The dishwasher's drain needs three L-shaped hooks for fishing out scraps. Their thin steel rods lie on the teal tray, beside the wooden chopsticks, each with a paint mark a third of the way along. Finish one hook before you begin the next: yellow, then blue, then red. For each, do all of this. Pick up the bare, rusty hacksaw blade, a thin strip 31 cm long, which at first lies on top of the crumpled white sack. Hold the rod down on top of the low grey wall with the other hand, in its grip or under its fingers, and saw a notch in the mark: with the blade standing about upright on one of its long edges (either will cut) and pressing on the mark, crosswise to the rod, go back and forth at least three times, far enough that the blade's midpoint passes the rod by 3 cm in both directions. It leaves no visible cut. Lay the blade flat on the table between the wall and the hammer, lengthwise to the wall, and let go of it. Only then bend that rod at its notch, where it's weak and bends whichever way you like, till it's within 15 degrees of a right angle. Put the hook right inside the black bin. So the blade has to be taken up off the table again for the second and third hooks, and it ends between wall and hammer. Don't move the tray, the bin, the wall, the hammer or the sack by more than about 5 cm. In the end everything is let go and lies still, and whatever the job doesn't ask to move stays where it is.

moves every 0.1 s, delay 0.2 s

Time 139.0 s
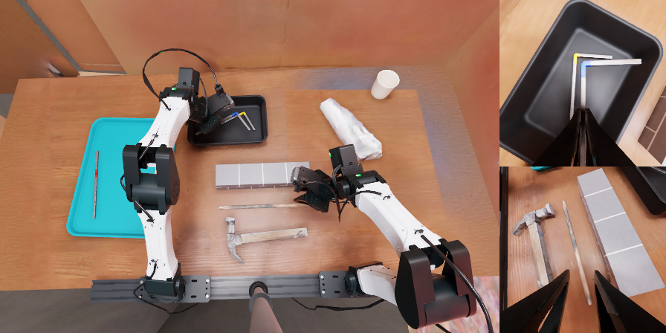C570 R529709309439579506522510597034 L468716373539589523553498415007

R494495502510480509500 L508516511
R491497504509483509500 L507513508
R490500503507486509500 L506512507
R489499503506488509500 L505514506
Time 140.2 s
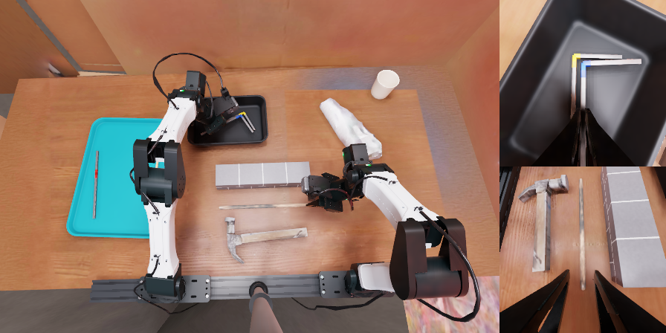C570 R537715307439579497500504600034 L470723376540589522550498414007

R485497498501494509500 L502503503
R485497498501494509500 L501499503
R485496498502494509500 L500498502
R486495498502495508500
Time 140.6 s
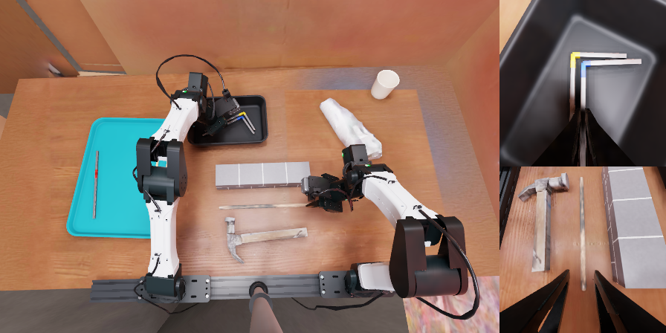C570 R537716307439579496500504600034 L471726376540589521550498413007

R489495498501496507500
R491497497500497505500
R493498498500498503500
R496498499
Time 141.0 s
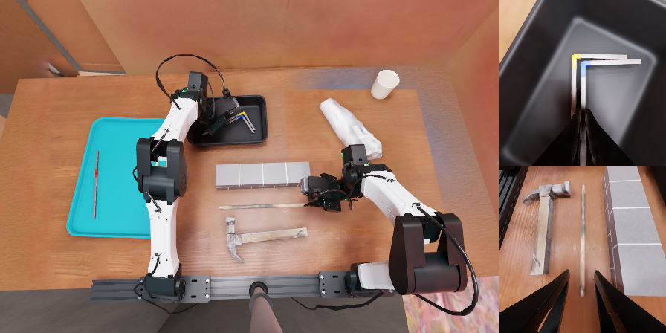C570 R535715307435576496496503600034 L471726377540589521550498413007

hold
hold
hold
L500499501500500499529
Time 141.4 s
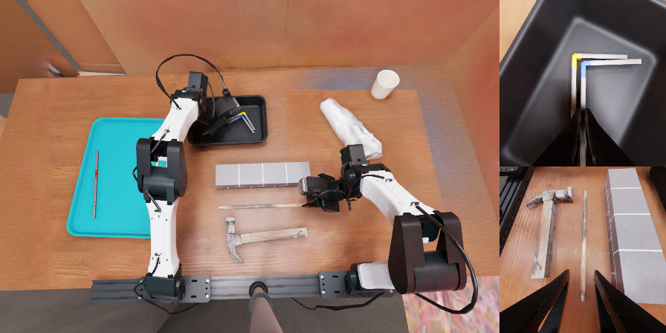C570 R533715307433574495495503600034 L471726377540589521550498413007

L500498501500500499529
L500486505503500499519
L499477507505499500500
L493465504506496500500
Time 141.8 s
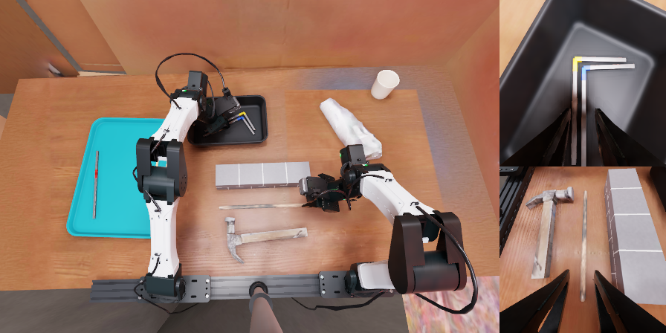C570 R533715307433574495495503600034 L472725377541588522550498413035

L488454502506494500500
L485449500507493500500
L476456490504490501500
L464471480500487501500
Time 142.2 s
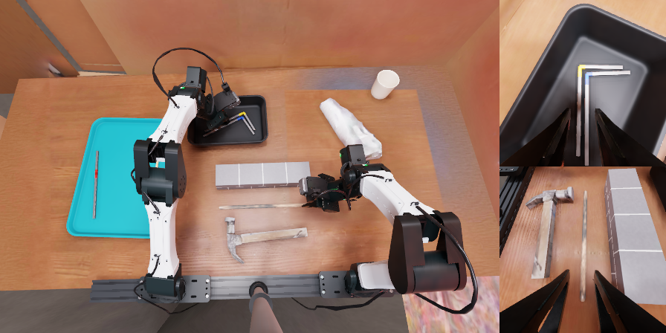C570 R533715307433574495495503600034 L472717379542587527551502414035

L456481476498484501500
L452487474497483502500
L452489473497484502500
L453490472498484502500
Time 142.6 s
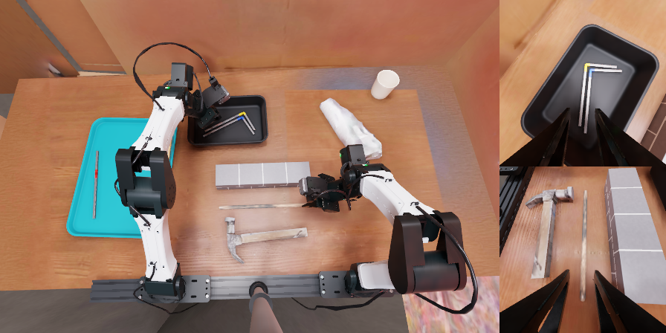C570 R533715307434574495495503600034 L464707375540585534559504420035

L464494479499488502500
L464496478498488502500
L462499475498487502500
L455500470497485502500
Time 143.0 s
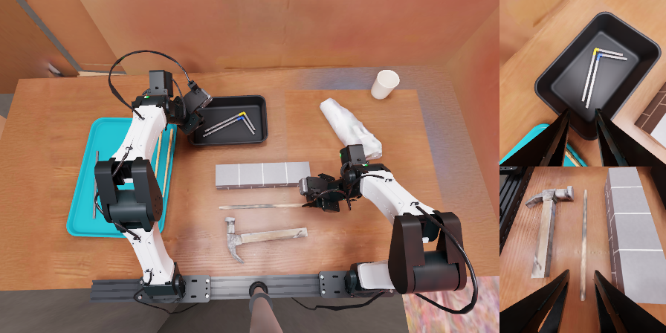C570 R533715307434575495495503600034 L453704369536585538569503428035

L463498476498488502500
L464498477498488502500
L464501474498488502500
L457503469498486502500
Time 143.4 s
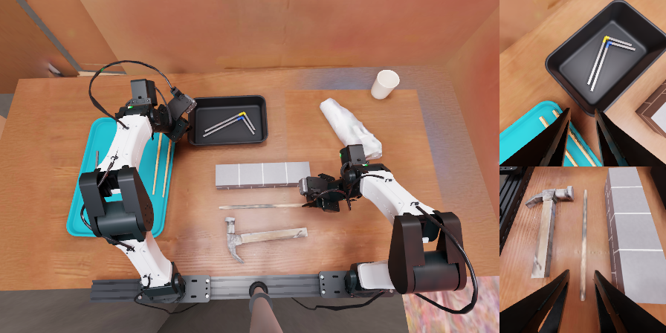C570 R533715307434575495495503600034 L442703363533585541577501436035

L465502475498488502500
L466502475498488502500
L465504473498488502500
L458505468497486502500
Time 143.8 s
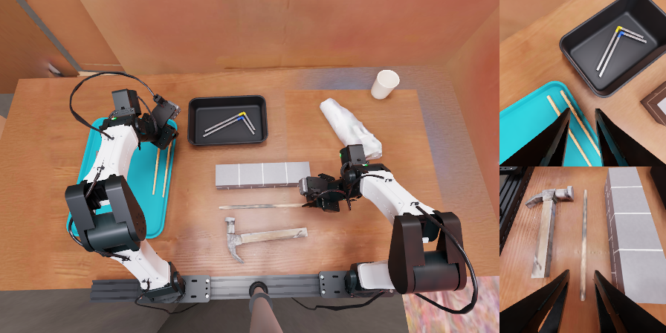C570 R533715307434575495495503600034 L432704358528585544584501445035

L467504474497489502500
L468504474498489502500
L467506472498488502500
L460508467497486501500
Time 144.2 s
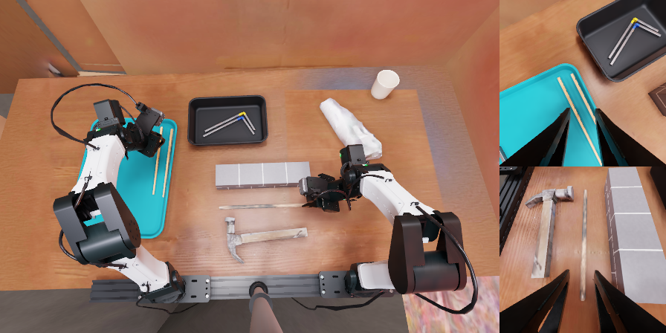C570 R533715307434575495495503600034 L422704352523585546589500454035

L469506473497489501500
L470507474497489501500
L469508472497488501500
L462509467497486501500
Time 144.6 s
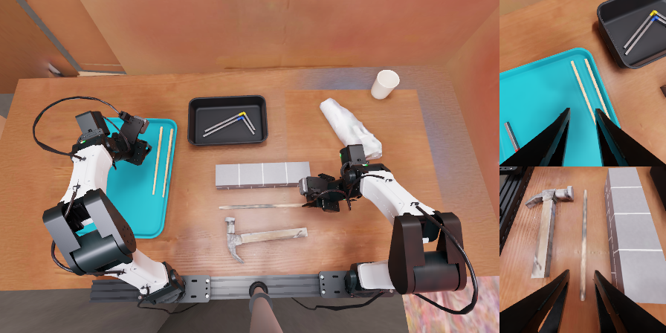C570 R533715307434575495495502600034 L412706346518586548594500465035

L471507473498489501500
L473507473498490501500
L471508471497489501500
L464510467497487500500
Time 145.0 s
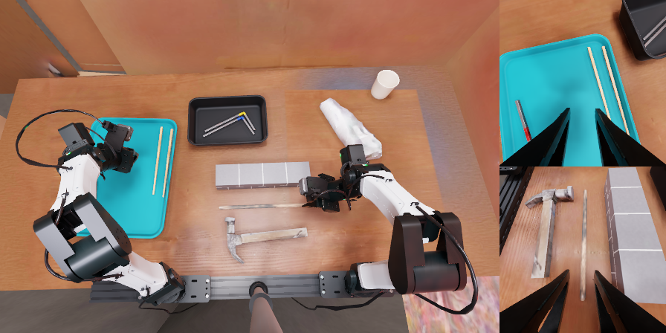C570 R533715307434575495495502600034 L401708340513586550597499476035

L474508473497490501500
L476510473497490500500
L474514471497490500500
L466516467497487500500
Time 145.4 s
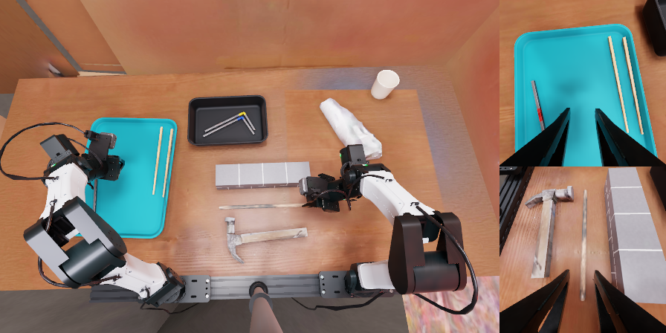C570 R533715307434575495495502600034 L391709334507586551599499487035

L476515472496490499500
R500503500 L479520472495491498500
R500505500 L477526471495490497500
R500507500 L471530467495488497500
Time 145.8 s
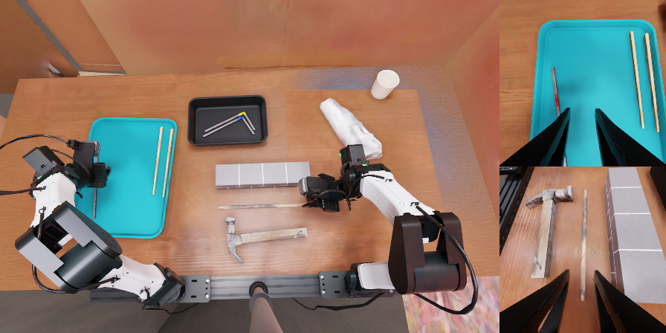C570 R533715307434575495495502600034 L381709329501585552600500498035

R500506500 L481526472495491497500
R501516499 L488528476495492497500
R502523499 L492530479495493497500
R502527497497500500500 L492534477495493496500
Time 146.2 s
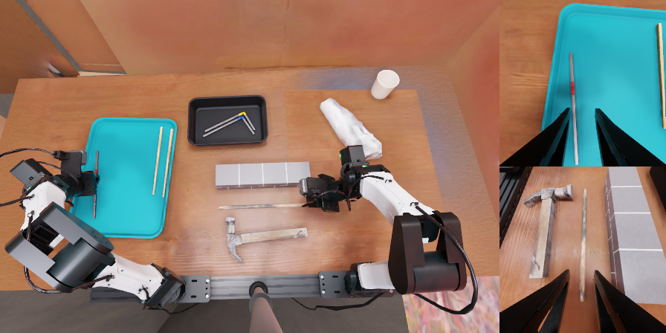C570 R533716307434575496495501600034 L371713323495585552600500508035

R502522497496500500500 L496530477494493496500
R502519498 L501527481495495496500
R502518499 L504525485495496497500
R503518498 L505525485495497497500
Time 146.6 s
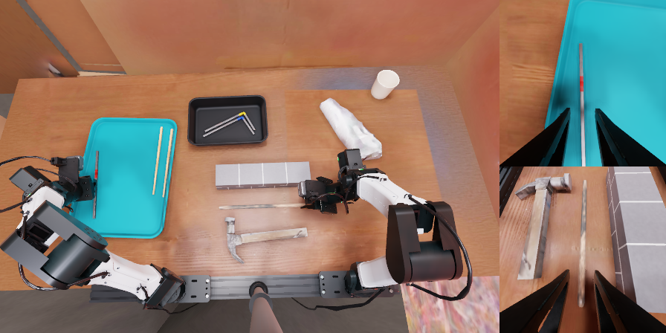C570 R533722307434575496495501600034 L367719321493585552599500512035

R503516497 L506525484494497496500
R503515498 L505524484495497496500
R503513498 L505522484495497497500
R502513498 L506522484495497497500
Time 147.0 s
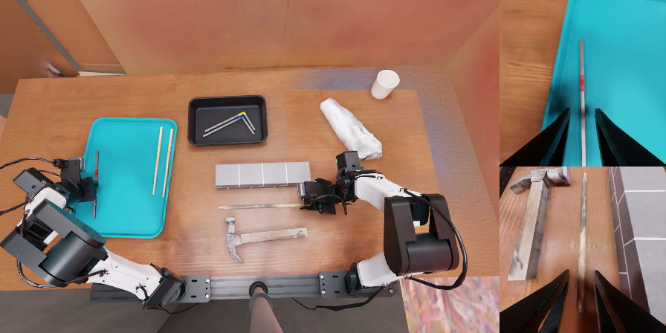C570 R533725307434575495495501600034 L367722321493585552599500513035

R502513498 L506523485495497497500
R502511498 L506521485495497497500
R503509498 L507519484495497496500
R503507498 L507516484495497497500
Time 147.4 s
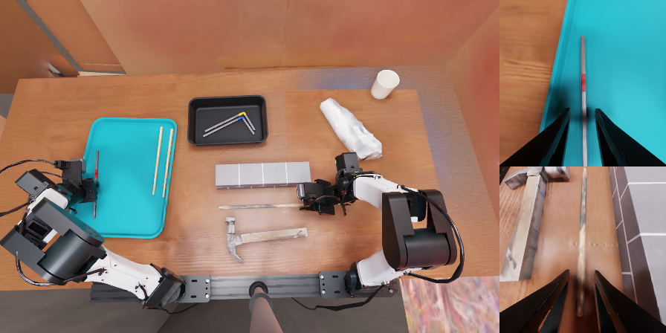C570 R533728307434575496495501600034 L366724321493585552599500513035

R503507499 L506515485495497497500
R502506499 L506515485495497497500
R502506499 L505515485495497497500
R502504499 L504512487496497498500
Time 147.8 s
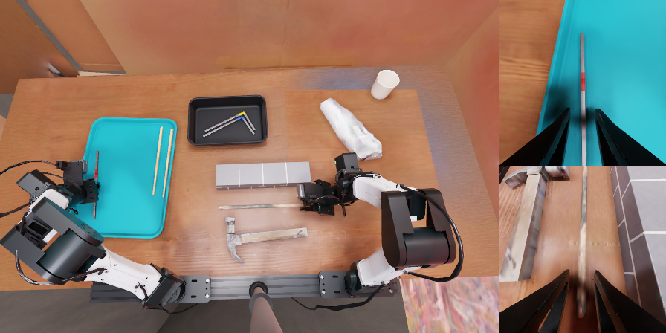C570 R533728307434575495495502600034 L367725320493586551599500513035

R502503499 L501508492497498499500
R502503499 L500504496
R502503499
R502503499
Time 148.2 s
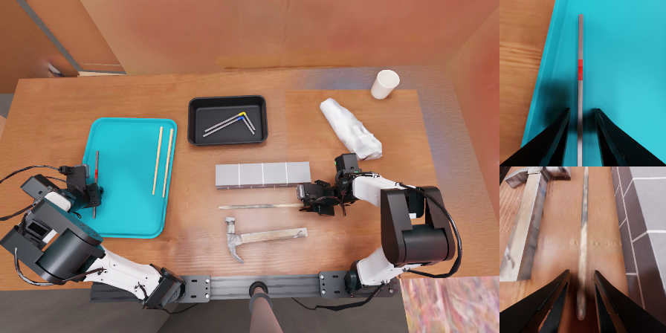C570 R533729307433574494494502600034 L368728317494587548599498515035

R502503499
R502503499
R502503499
R502503499
R501502499
R501502499
R501502499
R501502499
R501502499
R501502499500500499465 L501501500500500500466
R501502499500500499465 L501500500500500500466
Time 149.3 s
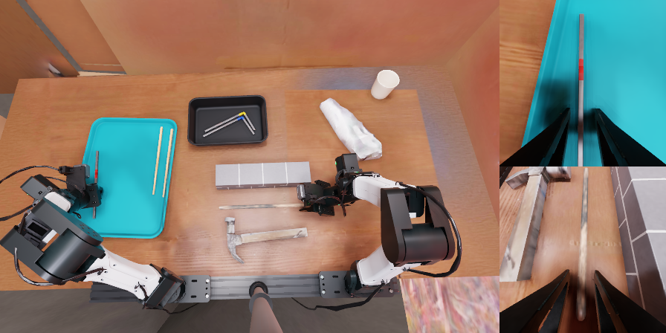C570 R533729307432573494494502600034 L368728317494587548599498516035

R501502497499500499489 L503501500500501499489
R501502497499500499490 L503501501500501499494
R501502497499500499490 L503500501500501499494
R501502497 L503500501500501499494
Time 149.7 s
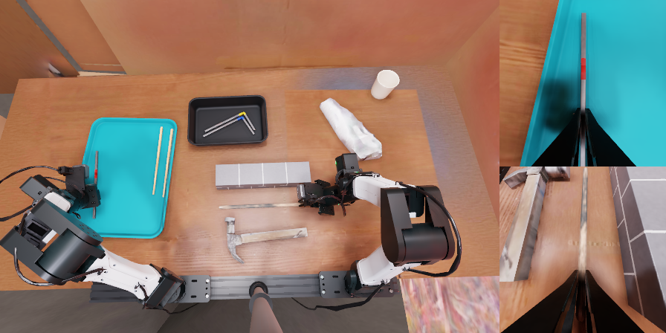C570 R533729307432573495494501600011 L367728317493587548599499516007

R501488498505500499490 L496484506503501503494
R501474498512500500490 L488468512506501507494
R501474500512500500490 L488468512506501507494
R499478506510500501490 L488469512506501507494
R497485506506500502490 L487469512506501507494
R496487504504500503490 L487470512506500507494
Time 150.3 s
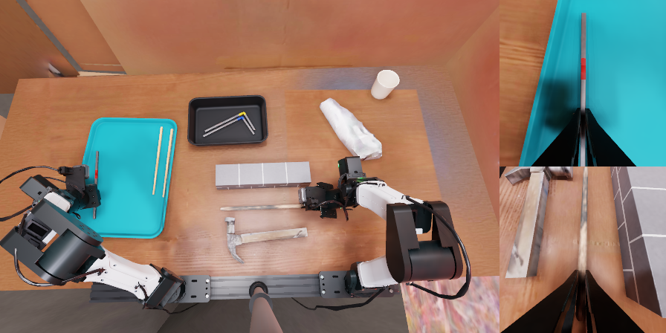C570 R535726306435576500495495600011 L368728316493588548599499516007

R495486505504500504490 L487470512506500507494
R495486506505500504490 L487470513506501508494
R496483504504500505490 L493468512506503507494
R496482502502500505490 L503472509504504505494
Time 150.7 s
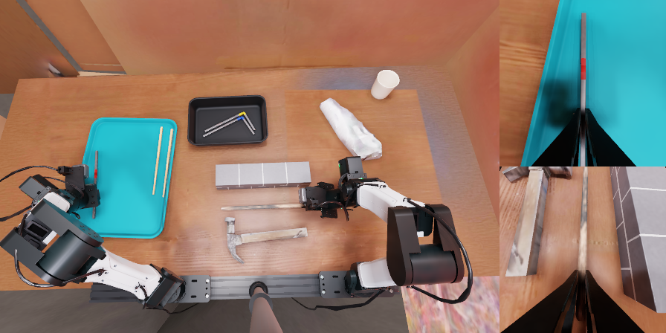C570 R535725306435576502495493600011 L367726317492587548599500516007

R497478501499501506490 L521478505502507502494
R499474503497503506490 L534482506500511501494
R499471508499504507490 L541487505500512500494
R499469512499507507490 L546495502499513499494
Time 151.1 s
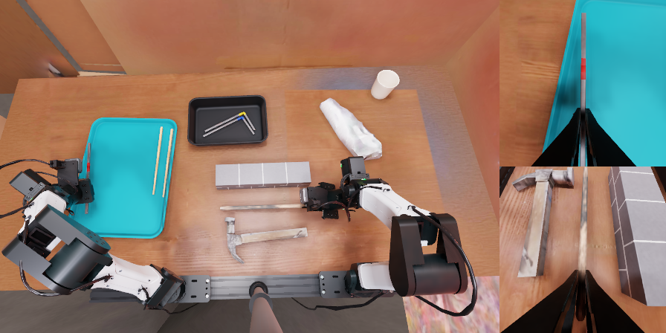C570 R535722304434575501496495600011 L367716319489585552599505514007

R499471509496509507490 L550501499498513497494
R500472508494511507490 L553502499498513497494
R500477510496508506490 L540503499499510498494
R500478510496509507490 L539503499499510498494
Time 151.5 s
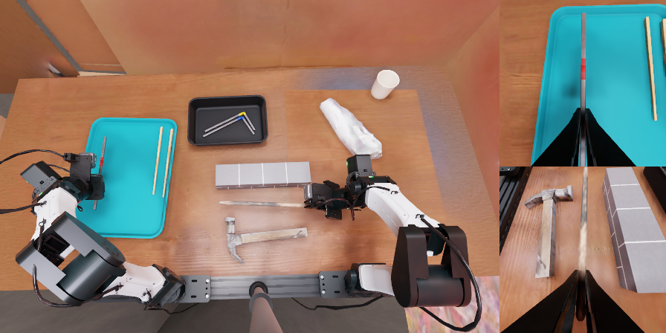C570 R536715303431572501503502600011 L380711321494585552600506502007

R501478508494510507490 L543505498498511497494
R502477507493511508490 L552505498497513497494
R500480509496508507490 L539506497498510498494
R500481509496508507490 L538506497498509498494
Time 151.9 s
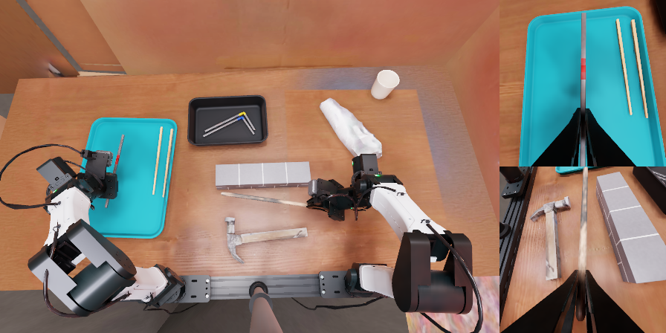C570 R537712302428570501512511599011 L392709322499585552599506492007

R501480507494509507490 L542508496497510498494
R502479507493511508490 L550507496497512498494
R501482509497509507490 L537508495497508498494
R500483509496509507490 L535509494497507498494
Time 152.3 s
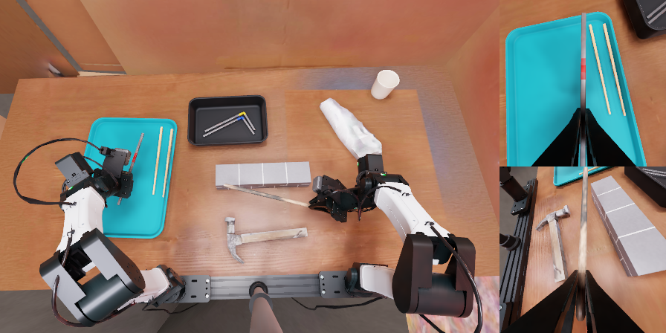C570 R538709302425566501520522596011 L404708323505585552598506480007

R501483507494510507490 L539510494496507498494
R502483506493511508490 L547510494495509498494
R501485507496508507490 L535509494496506498494
R500486507495508507490 L533510493496506498494
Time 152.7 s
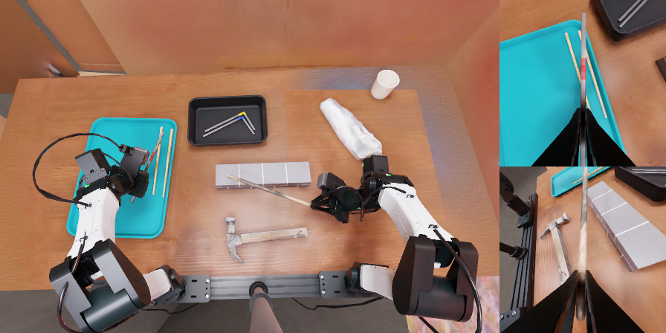C570 R539707301423563503528530591011 L416707324510585551595507469007

R501486506494509508490 L537511492495506498494
R502486506492511509490 L545511493495509498494
R501488506495509507490 L533511493495506498494
R500489505495509508490 L532511492495505499494
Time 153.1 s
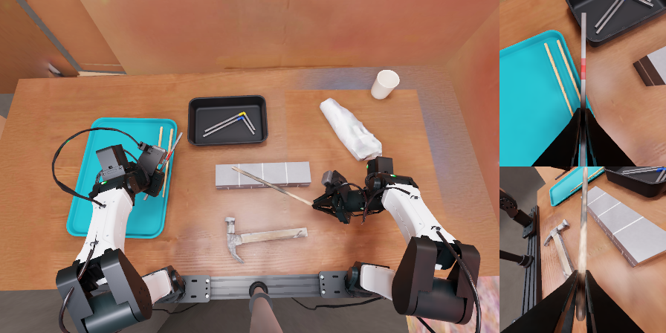C570 R539705301420560505534539585011 L428706325516585550591506460007

R500489503493509508490 L536512492495506499494
R500490501491511509490 L544511492495508499494
R499492500493508508490 L530512492495505499494
R499492500493509508490 L529511493495505500494
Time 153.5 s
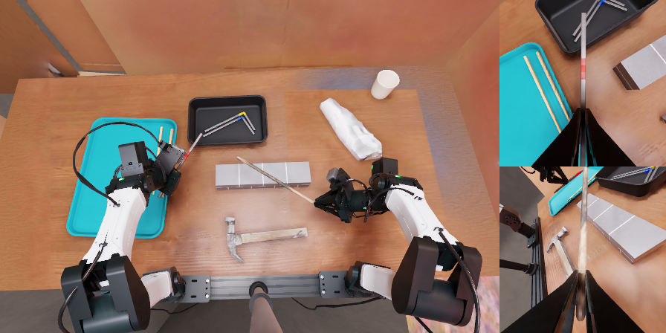C570 R540703302418556508540546579011 L440706325521586547587505451007

R500492500492510509490 L533511494495506500494
R501492499490511510490 L542511495496508500494
R500493500493508508490 L529510496496505500494
R500493499492508508490 L528510499496505500494
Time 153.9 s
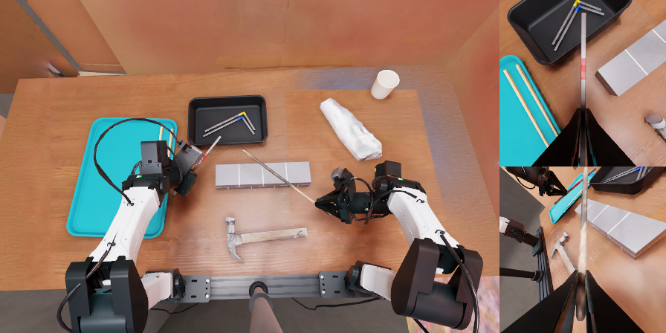C570 R541702301416553512544555571011 L452706325526586543582504443007

R500493499492509509490 L532510501496506501494
R501493499490511510490 L541508503497508501494
R500493500493509509490 L530505504498505500494
R501492500493509509490 L529505506499505500494
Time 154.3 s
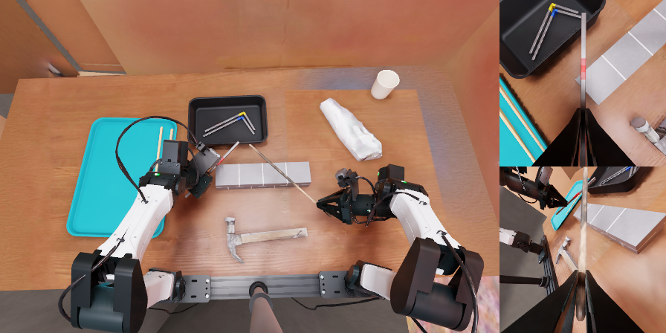C570 R542702301414549515547564562011 L463707323529588538576503435007

R501492499492510509490 L533506506499506501494
R502492499491511510490 L542506506498508501494
R501493499493508508490 L530506504498505501494
R501493499493509509490 L529506505498505501494
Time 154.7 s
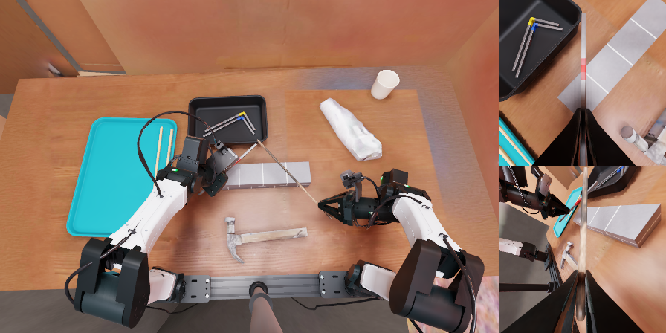C570 R542701300413545519548571551011 L475707324533588535569502428007

R502494499493510510490 L533507504498506501494
R503494498492511511490 L542508504498509501494
R502494500494508509490 L531509502498506501494
R502494500494508509490 L530509503498506501494
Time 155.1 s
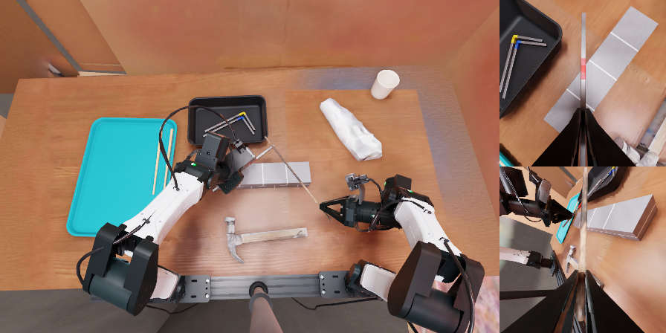C570 R543701299412541524547578540011 L486707325536588531563502422007

R502495500493510510490 L534509504498507501494
R503495498492511511490 L543510504498509501494
R502495499494509509490 L531510501497507501494
R502495501495509509490 L530512500497506502494
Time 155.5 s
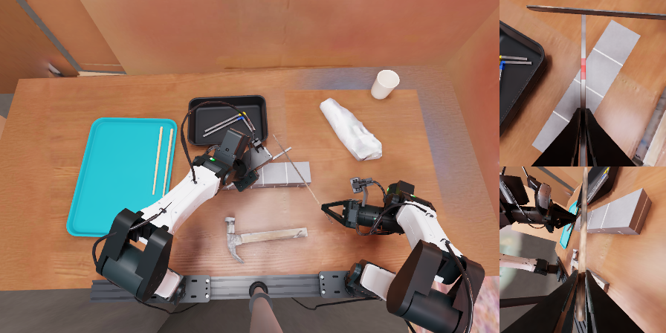C570 R544701298412537529545585529011 L497708326539588527555502417007

R502497501495510510490 L534512501497507501494
R503497501493511511490 L543513501497510501494
R502496502495509509490 L532513499497507501494
R502498502496509509490 L527516499497507501494
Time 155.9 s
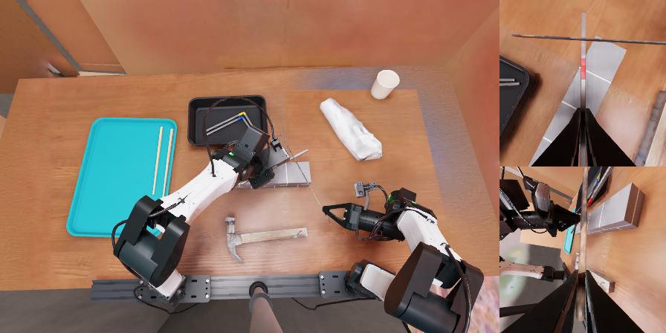C570 R545701297412533534541590518011 L509708327541588523548501412007

R502499502496509509490 L524518499497506501494
R502500501495509510490 L525520498497507501494
R502499502495508509490 L523520496497507501494
R501501503497507508490 L517519497498506500494
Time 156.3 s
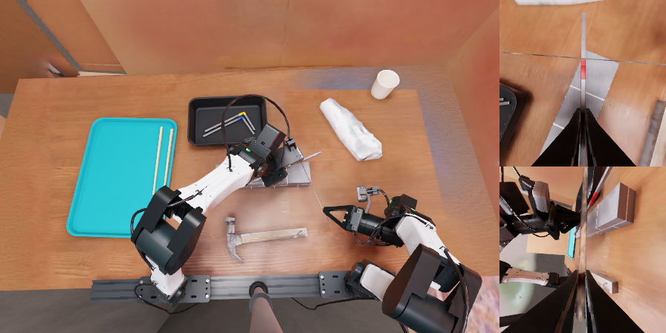C570 R546702296413530540536593509011 L517710328542589520543501410007

R501503503498505506490 L512519497498504500494
R500504501497505507490 L508519498498504500494
R500504501498504506490 L507519497498503501494
R500503501497503506490 L507518497498503501494
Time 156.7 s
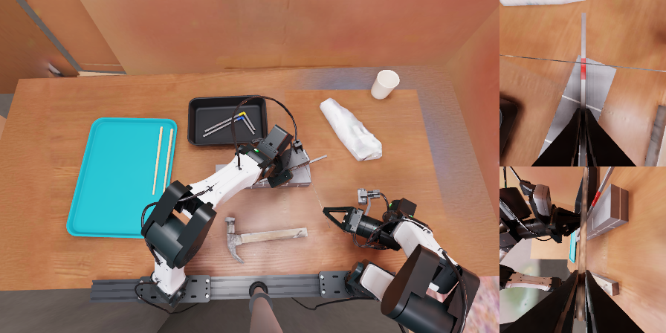C570 R546705297415527545533594504011 L521713328542589518540500408007

R500503501498502505490 L506516497499503500494
R501504502499502504490 L506515497499503500494
R500504502500501504490 L504515496498503501494
R500501501500501504490 L503516494497503501494
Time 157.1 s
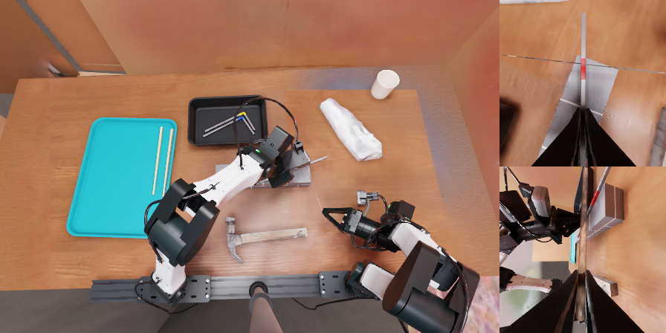C570 R546707297415527546531595502011 L522715329542589518539500408007

R500499501500501503490 L503516495497503501494
R500497501 L503515495497502501494
R500497502 L503515495498502501494
R501497502 L503511496
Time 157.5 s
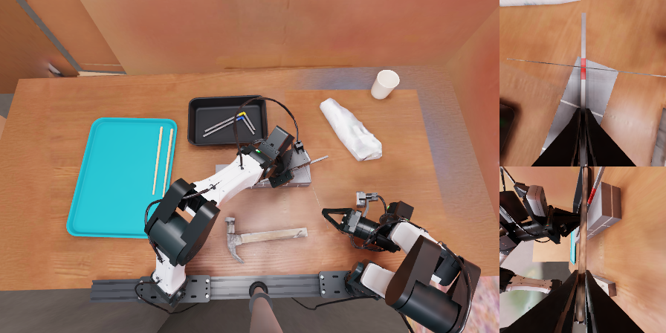C570 R546708296415526546530596500011 L522715329543589518539500408007

R501497502 L501508496
R500497501 L499508496
R500498501 L498508496
L498507496
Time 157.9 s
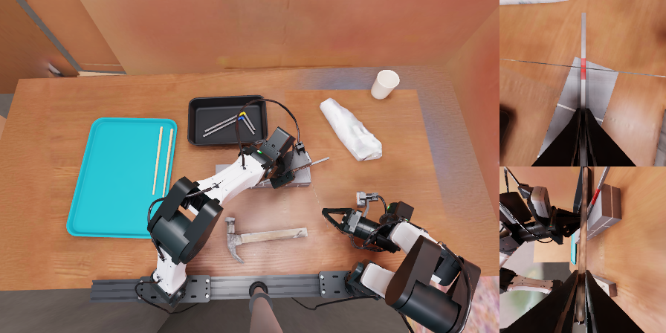C570 R546708297415525547529596500011 L523717328543588517537500407007

L497507496
L497507496
L497507496
L497507497
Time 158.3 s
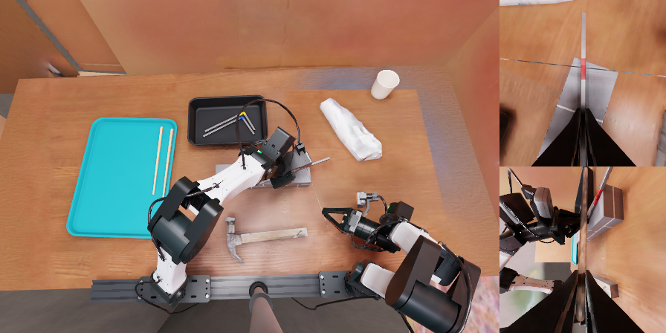C570 R546707297415524547528596501011 L523717328544588517537500407007

L497507497
L497506497
L497506497
L497506497
L497506497
L497506497
L497506497
L497506497
L497506497
L497506497
L497505497
R501511502501500500490 L497506497
R502522505501501501490 L497506497
R500526498494501501490 L497505497
R497523491487501501490 L497505497
R499514500491498498490 L497505498
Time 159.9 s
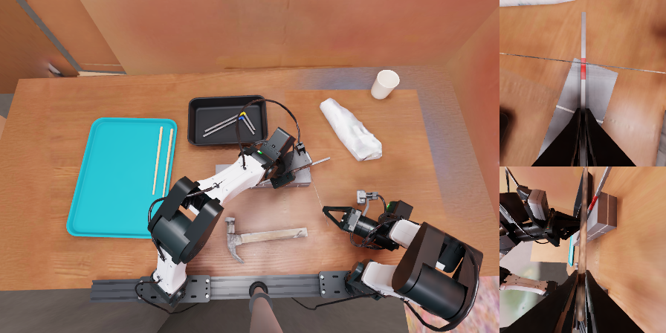C570 R547712299416524548530595505011 L524717328544588517537500407007

R501512509493496496490 L497505498
R502511524493493495490 L497505498
R501511536493490495490 L497505498
R500511536492490495490 L497505498
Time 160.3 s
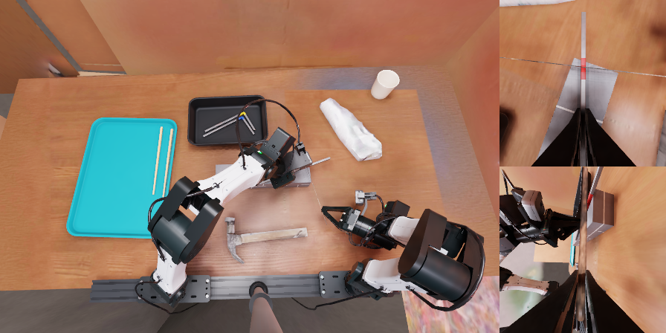C570 R547714301414522547528596505011 L524717328544588517537500407007

R496511537493490496490 L497505498
R493512538493489495490 L498504498
R492512533493490495490 L498504498
R493512524494492495490 L498504498
